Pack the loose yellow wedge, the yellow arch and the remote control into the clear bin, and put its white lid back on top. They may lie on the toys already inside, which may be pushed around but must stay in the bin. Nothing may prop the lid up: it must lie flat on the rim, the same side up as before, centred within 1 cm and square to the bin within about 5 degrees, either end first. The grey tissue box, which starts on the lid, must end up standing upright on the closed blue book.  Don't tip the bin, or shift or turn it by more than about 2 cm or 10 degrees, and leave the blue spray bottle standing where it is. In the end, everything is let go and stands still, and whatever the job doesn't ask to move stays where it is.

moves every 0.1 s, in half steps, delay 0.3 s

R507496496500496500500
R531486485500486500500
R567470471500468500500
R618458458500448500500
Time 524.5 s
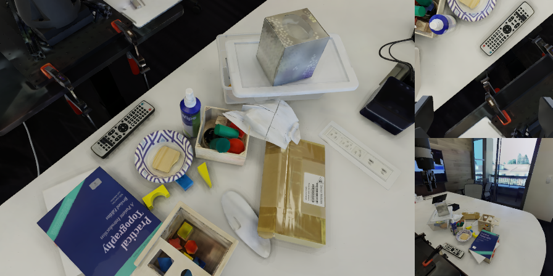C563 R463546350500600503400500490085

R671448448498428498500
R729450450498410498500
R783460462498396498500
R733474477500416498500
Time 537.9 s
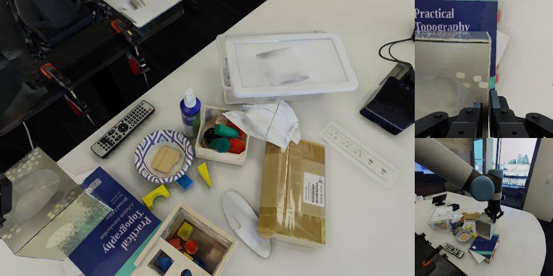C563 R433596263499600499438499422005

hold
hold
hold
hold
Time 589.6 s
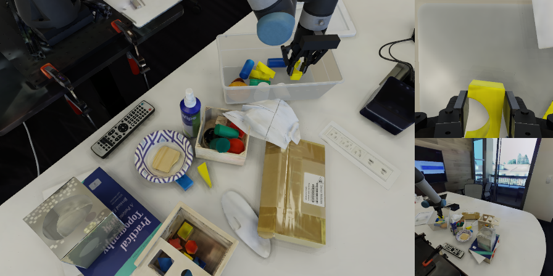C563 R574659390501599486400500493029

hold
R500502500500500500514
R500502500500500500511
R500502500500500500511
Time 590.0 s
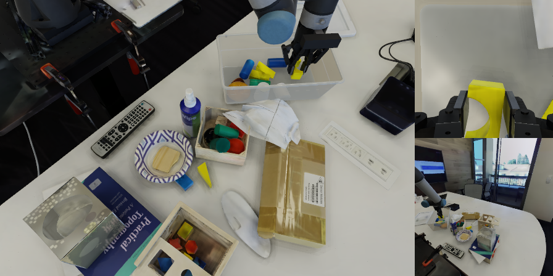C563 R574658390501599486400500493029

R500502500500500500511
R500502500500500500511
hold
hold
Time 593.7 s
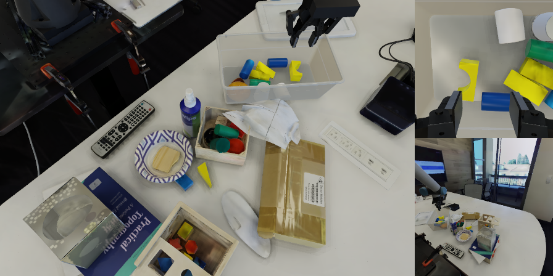C563 R568627387500600500400500493040

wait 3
R498502490
R488504464500496500500
R473506422500492500500
R452510373500488500500
R425514328500484500500
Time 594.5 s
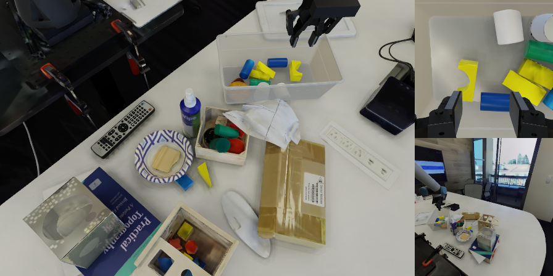C563 R568627386500600500400500492040

R399516291500480500500
R372518264500476500500
R393514313500480500500
R373514307500478500500
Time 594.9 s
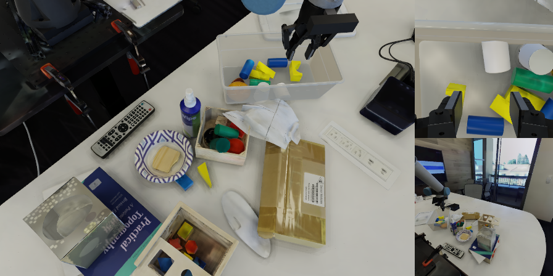C563 R561629370500600500401500487040

R353516305500476498500
R326516295500474498500
R358514339500480498500
R345512344500478500500
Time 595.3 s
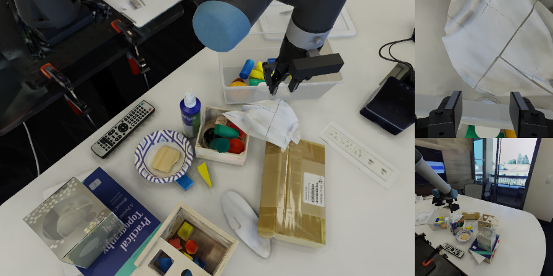C563 R547631345499600500402500478040

R340512357500478500500
R333512363500478500500
R336512376500480500500
R355510399500482500500
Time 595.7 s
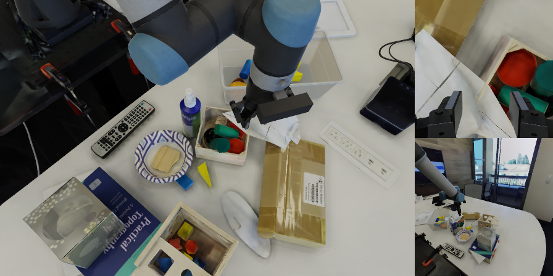C563 R528632324500600500405500469040

R388508426500486500500
R427504455500492500500
R458502475
R479500488
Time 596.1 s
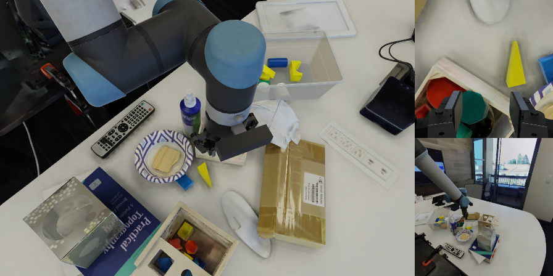C563 R509634309500600500408500461040

R490500494
R495500497
hold
hold
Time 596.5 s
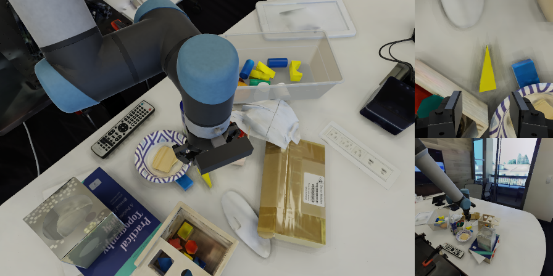C563 R504634306500600501409500459040

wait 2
R502536500500498500500
R502604500500496500500
R498638502500494500500
R499624504
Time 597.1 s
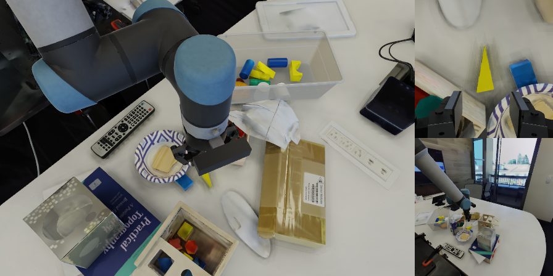C563 R504634306500600500409500459040

R497592505
R497556505
R499530504
R499518504
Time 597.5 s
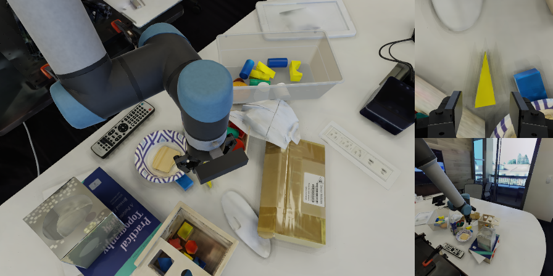C563 R504648305500600500410500457040

R499512504
R499508504
R500504502
hold
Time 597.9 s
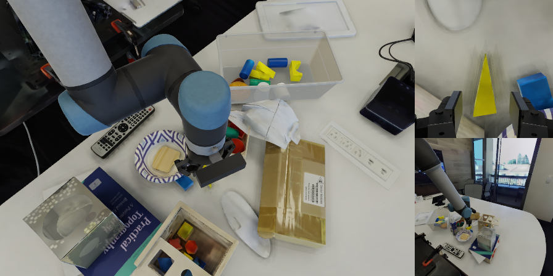C563 R504651306500600500410500457040

hold
hold
hold
hold
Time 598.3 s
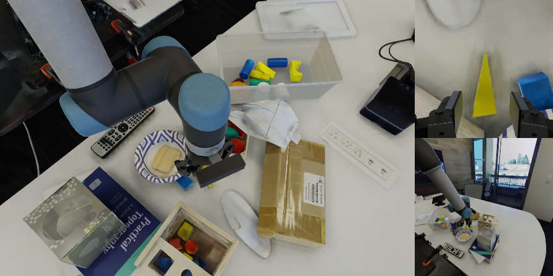C563 R504652306500600500410500457040

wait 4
R500510500500500500493
R500522500500500500493
R500526500500500500493
R500536500
R500542500
R498548502
R498546502
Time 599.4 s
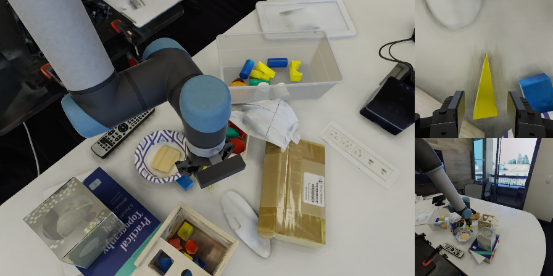C563 R504654306500600500410500457033

R498540502
R498532502
R498524500
R498518500
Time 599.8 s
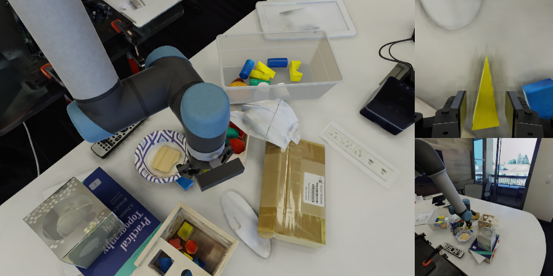C563 R504658306500600500410500457033

R498512500500500500467
R498510500500500500467
R498508500500500500467
R498506500
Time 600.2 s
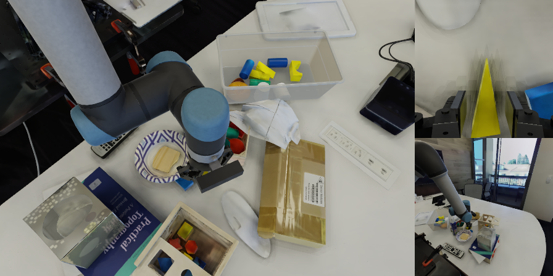C563 R504661306500600500410500457033

R498506500500500500475
R498502502500500500483
R498502502500500500483
R498502502500500500483
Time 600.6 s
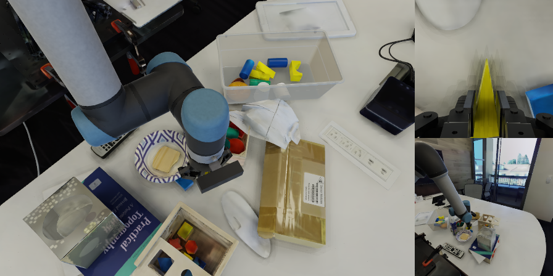C563 R504661306500600500410500457017

R497502503
R497502505
R497502505
R497504505
R497490505
R497478505
R497466503
R498456500
R500450500
R500448498
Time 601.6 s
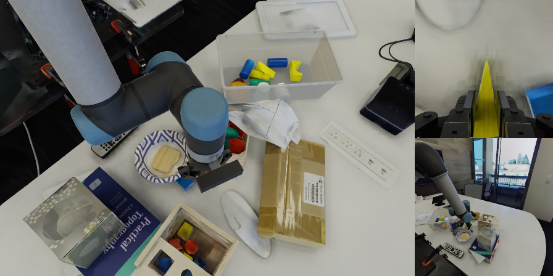C563 R504660306500600500410500457017

R502450498
R502450498
R502448498
R500446498
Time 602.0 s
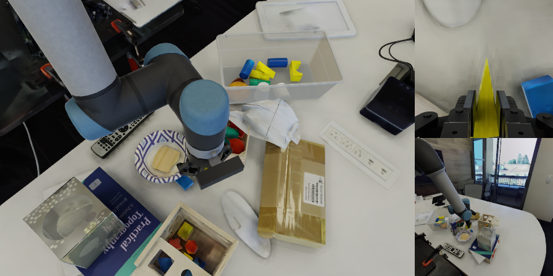C563 R503655306500600500410500457017

R500446498
R500444500
R500444500
R500448498
